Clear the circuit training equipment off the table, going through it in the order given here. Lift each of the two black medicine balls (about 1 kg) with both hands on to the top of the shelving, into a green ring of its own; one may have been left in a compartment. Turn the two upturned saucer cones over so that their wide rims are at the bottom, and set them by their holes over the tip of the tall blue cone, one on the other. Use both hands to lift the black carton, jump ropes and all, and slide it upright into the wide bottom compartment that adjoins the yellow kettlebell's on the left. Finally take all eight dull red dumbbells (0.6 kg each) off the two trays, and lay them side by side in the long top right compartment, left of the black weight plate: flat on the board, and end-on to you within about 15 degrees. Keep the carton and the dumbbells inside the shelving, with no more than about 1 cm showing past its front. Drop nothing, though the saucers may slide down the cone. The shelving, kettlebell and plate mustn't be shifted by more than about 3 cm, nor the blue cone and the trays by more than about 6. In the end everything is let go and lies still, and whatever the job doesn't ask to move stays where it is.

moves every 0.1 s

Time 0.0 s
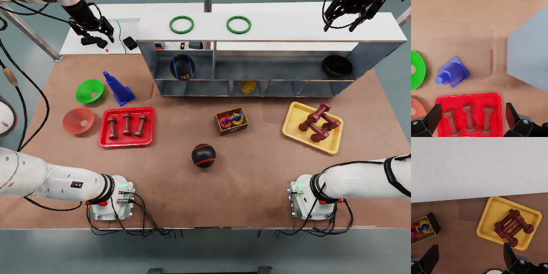C570 R617606390502600494600498492088e629562280 L381630411502600509600498499088e370564286

R494507497500499497490 L505506494499501503490
R488514495501498494490 L511511489499502506490
R472532487502496485490 L525526474497505515490
R459546480504494478500 L538538460496506523500
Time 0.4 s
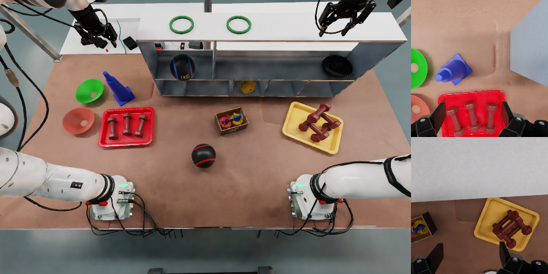C570 R613612390509599494599491495078e627562279 L384635408494600506600506496078e371564286

R446556471507492473500 L549546448498509528500
R441559463510489472500 L554548440500511530500
R442557459514486473500 L551547436505515530500
R446554457517484475500 L547545435508518530500
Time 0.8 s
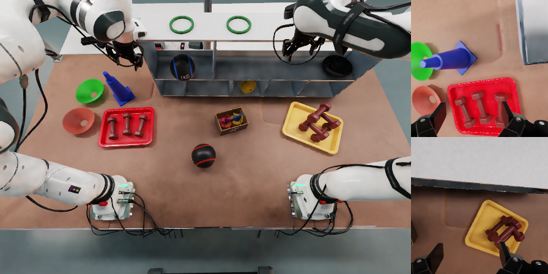C570 R592631382536593504593464507078e622561274 L402652392464593507591537483078e377563282

R448551456519481478500 L544543435513522527500
R449548456519479481500 L543542436515524525500
R449545455520476484500 L543540436518528521500
R448543455520475487500 L543538436519530518500
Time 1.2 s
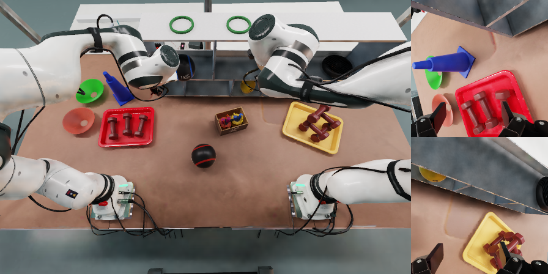C570 R572649370550582529581444520078e619561267 L419667373446578531571562468078e381563276

R449541453519473490500 L544536436519533514500
R449539451518472492500 L544534436519535511500
R450537449517471495500 L544532435518537507500
R450536447516470496500 L544530434518538504500
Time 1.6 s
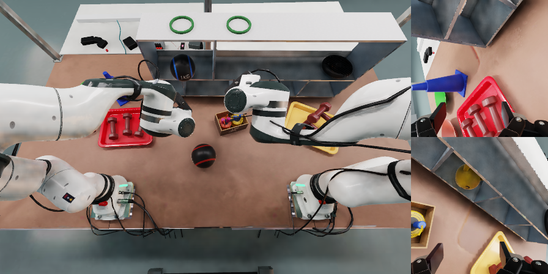C570 R553664355543572555567434534078e617561263 L435681353455563563549576458078e384562270

R452535444514470498500 L542529432515538501500
R453536441512469499500 L541529431513539499500
R455538438509469501500 L538529429510540497500
R456540435507468501500 L537530427508540496500
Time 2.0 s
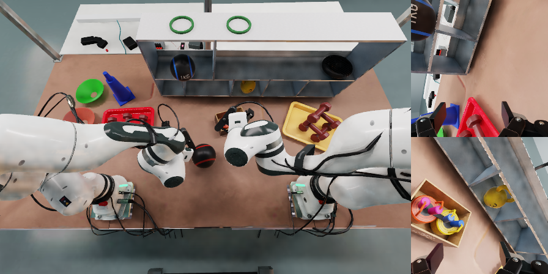C570 R537676336522564574552428547078e615561259 L450692331486554583530582451078e386562265

R459542432505468501500 L530531422505539495500
R461544430503468501500 L526531418502539494500
R467546426500468501500 L520532416499538495500
R472547423498468501500 L516532416497537495500
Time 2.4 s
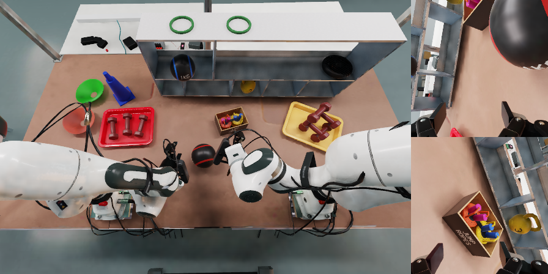C570 R525689315495562578532427560078e612562260 L458701306524552582513582444078e387562261

R478547422496469501500 L515531437497530496500
R481546422495469500500 L516530457498523497500
R483544442496475500500 L513526483498513498500
R483542460496481500500 L511523500498506499500
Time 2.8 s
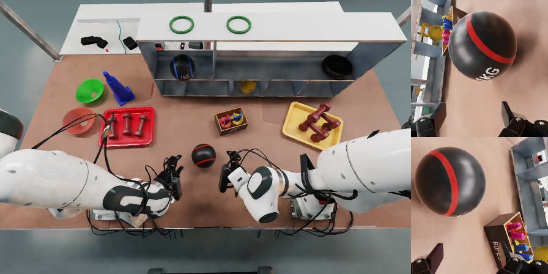C570 R519702294472564571511429569078e607563264 L462708293545552572500581441078e391563262

R486534483497489501500 L508517505
R488527498498495501500 L506511506
R489516504 L506506505
R490507504 L505502503
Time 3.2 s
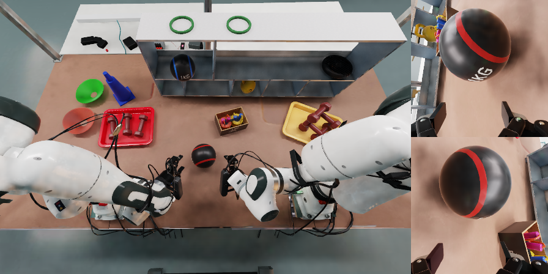C570 R518710291468567567504430572078e601567272 L463711293545554571499580440078e395565266

R491501502 L504501503
R492498501501501503500 L503501503
R494496501501501503500 L502501503
R494497501501501503500 L501502502
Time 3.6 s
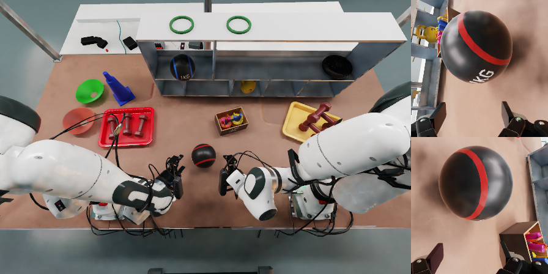C570 R517710292468567567505431572078e600567274 L464711294546553571500580440078e396565266

R495498500 L501502501
R496499500
R498500499
hold
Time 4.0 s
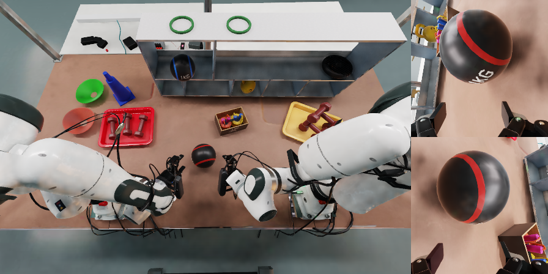C570 R515709292466566568507430571078e600567274 L464712294546553571500580440078e396565267

hold
hold
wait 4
R498503503 L502501504
R496506507 L505504507
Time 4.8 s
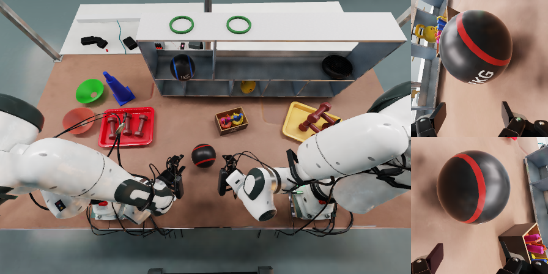C570 R515710292466566568507430571078e599568275 L464712294546553571500580440078e397566268

R492513514 L510510515
R488520519 L514516521
R486525521 L516522523
R485527520 L517525523499498502500
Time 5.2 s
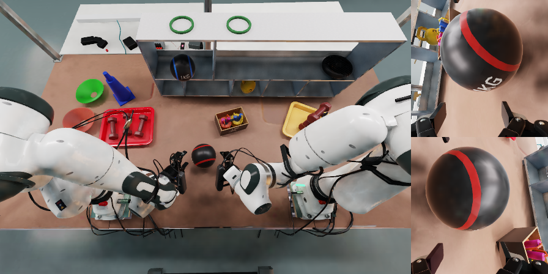C570 R512714298466565568507429570078e596571280 L469714301547552571501581441078e400568273

R485527518 L517526521499498502500
R485525516 L517524518
R488518512 L514519513
R491513508 L510514509
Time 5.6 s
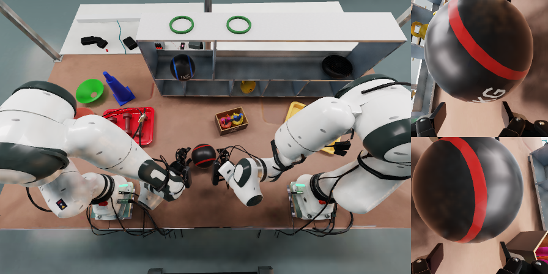C570 R509721304467566568507430571078e590577289 L473720307546552572502580440078e407573282

R494506504 L507508505
R496501501 L504503501
R498497499 L502500499
R499496499 L502499499
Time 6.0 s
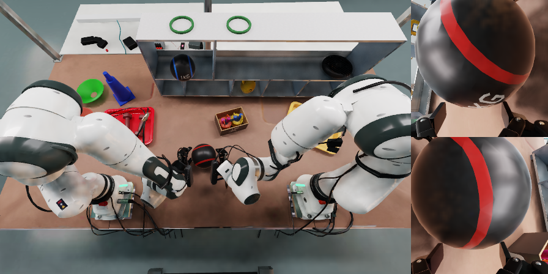C570 R508723304467566567507431572078e589579291 L474721308545553572503580439078e409575284

R499496500
R500496500
R500496501
R500496501
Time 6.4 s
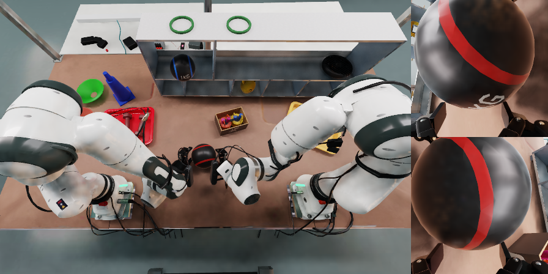C570 R507723304467566567507431572078e589579290 L474721308546553572501580440078e409575284

R500496501
R501497500
R501497500
R501497500
R501497500
R501497500
R501497500
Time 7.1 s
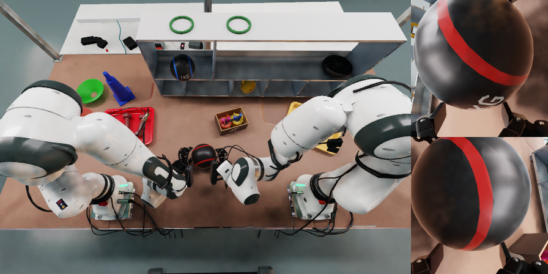C570 R507722304467566567507431572078e589579290 L474721307546553572500580441078e409575284

R501497500
R501497500
R501498500
R502499500
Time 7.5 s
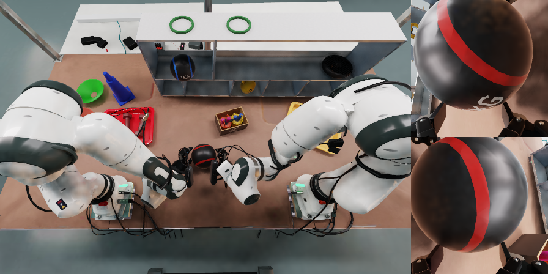C570 R507722304466566567507430571078e589579290 L475721307546553571500580441078e409575284

R503500500
R503501499
R503501499
R503501499
R502500500
hold
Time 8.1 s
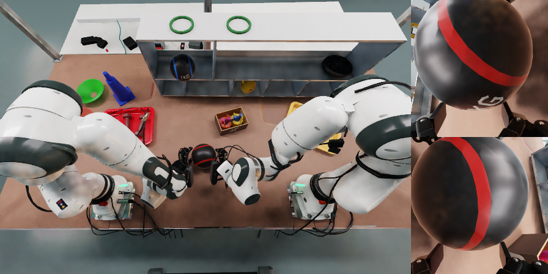C570 R507722304466566568507430571078e589579290 L474721307546553572500580441078e409575284

hold
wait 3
R494498500 L505498499
R486496500500499501500 L514495497500501498500
R479493500501498502500 L521492495501502497500
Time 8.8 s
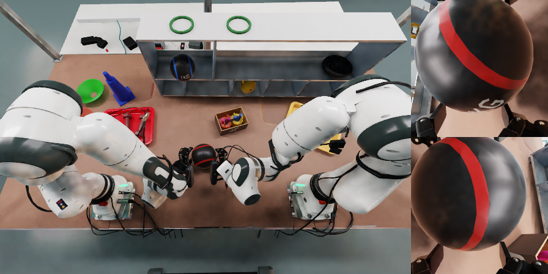C570 R507721304466565568506430571078e589578290 L475721307546553571501580440078e409575283

R473490499501498503500 L526489494501503497500
R472491499501498503500 L528488494502504497500
R468489499501498504500 L531486493502504496500
R466488499501498504490 L533486492502505495490
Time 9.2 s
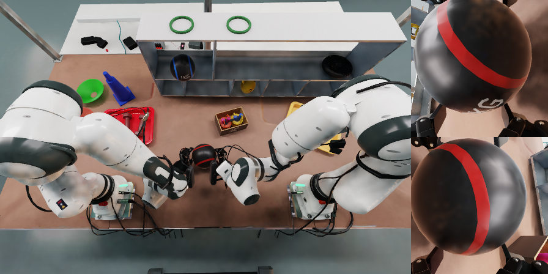C570 R506721304466565568505429571078e589578290 L476721307545553571500580440078e409575283

R464487498501498505490 L535485492502505495490
R461478500502498506490 L538475494503505493490
R457468501503497508500 L543463495505507491500
R460458504503497507500 L545452497505507491500
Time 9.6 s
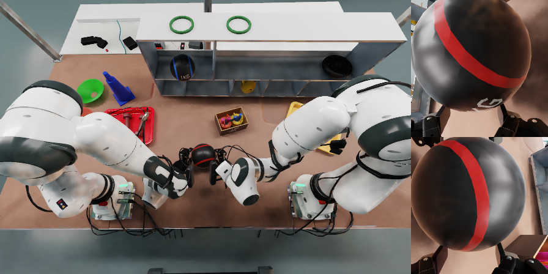C570 R507720304468566568505429571068e590578289 L474721307544554572500580440068e408575283

R461448507504497507500 L545441500505507491500
R461450507504496508500 L545442499505507492500
R465438515504496508500 L546429507506508491500
R465445513504495509500 L545435503506508491500
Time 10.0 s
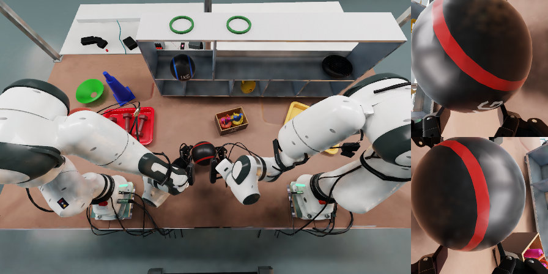C570 R507715306469566569505429570068e593575286 L475717309542555572500579439068e404572281

R464452510503495509500 L543442500506508490500
R468444514504495508500 L543434504507508491500
R468452510503495508500 L541441500506508491500
R473440521503496507500 L544429511506508491500
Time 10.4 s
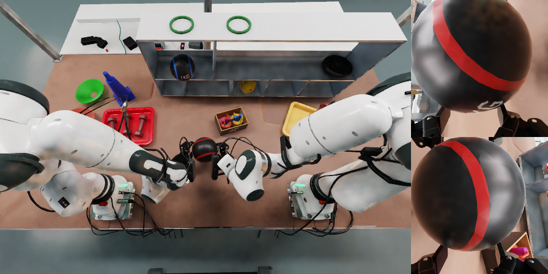C570 R509708310469566569505429570068e600569280 L477709313543555572501579439068e397567276

R473446518503496507500 L541435508506508491500
R477436527503496507500 L544425517507508492500
R476445520504496507500 L542433511507508492500
R480437527503496506500 L544426518507507492500
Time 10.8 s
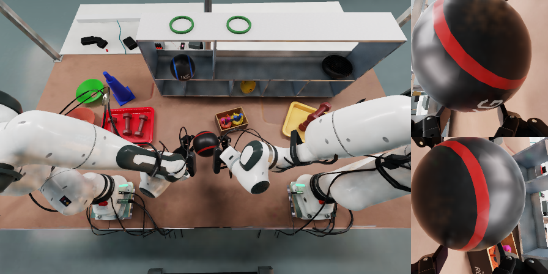C570 R510700315468566568504429570068e606565274 L478701318544554572501580440068e391564271

R478447520503497506500 L541436511506507493500
R481439527503497506500 L544428519506507493500
R478449520503497506500 L540437513506507493500
R481440527503496505500 L542429519505506493500
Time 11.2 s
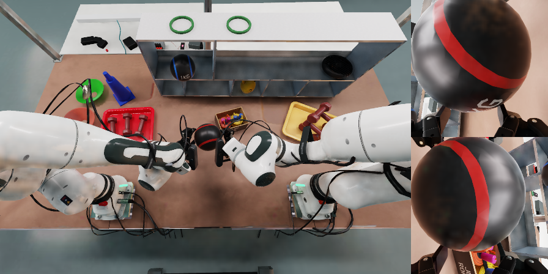C570 R513690322468565569504428570068e613562264 L481691325545553572501580441068e385562266

R478449520502496505500 L540438512505506493500
R481441527502496505500 L542429519505506494500
R479450520502496506500 L540438512505506494500
R482441526502496505500 L542429518505506494500
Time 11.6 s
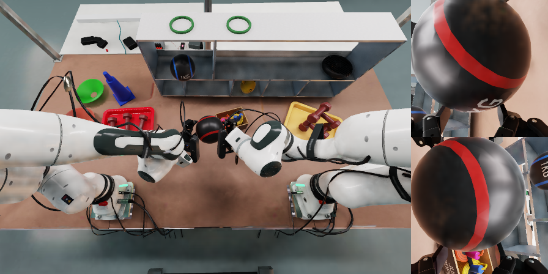C570 R516681328469565569504428570068e617561257 L484682331545553572501581441068e382561263

R479450518502496505500 L539439511505506494500
R482441524502495505500 L541430517505506494500
R479451517502495506500 L538439510505506494500
R482442524501495506500 L540430517505506494500
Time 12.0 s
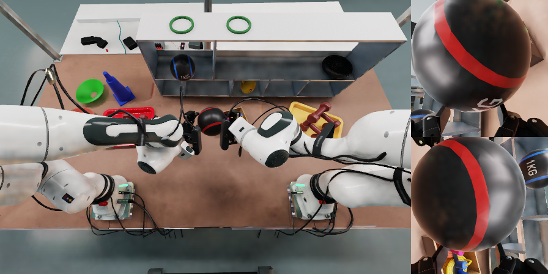C570 R518672335469565569503428569068e621560252 L486674338545552573501581441068e380561262

R479451517501495506500 L537440510504506494500
R481442523501495505500 L539431517504506494500
R483435529501495505500 L541424523504506495500
R480443523501495505500 L539432517504506495500
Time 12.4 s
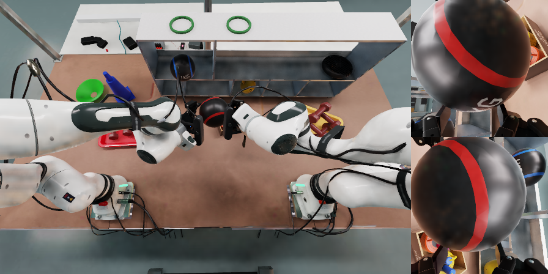C570 R521662343469566569503428570068e624560248 L489664345545552573502581441068e378561261

R481437527502494506500 L541427521504506495500
R481434529502494506500 L541424522504506495500
R477445521502494506500 L537436514503506495500
R477440526502494506500 L538431519503506495500
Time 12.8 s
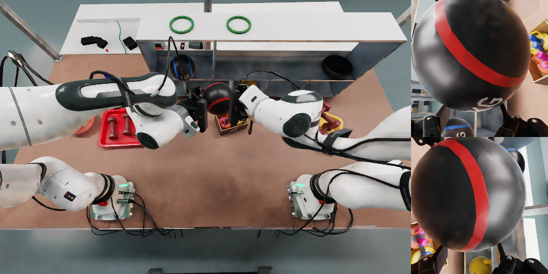C570 R525649351469565569503428569068e629560245 L493651354545551573502582442068e377561262

R477436530502494505500 L540428522503506494500
R475447523501494505500 L537438515502506494500
R477442529502494505500 L539433519503506494500
R478440532502495504500 L542431522502506495500
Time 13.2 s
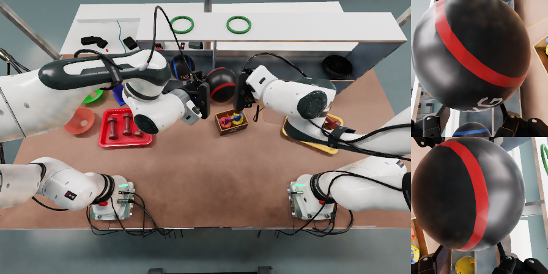C570 R527637360467564569502427568068e633560246 L495638362546550574502582443068e377561263

R477451525501496503500 L540442515502506495500
R479446531502497503500 L543438520502507494500
R481444535502497502500 L546437524501507494500
R484438542501497502500 L550431530500507494500
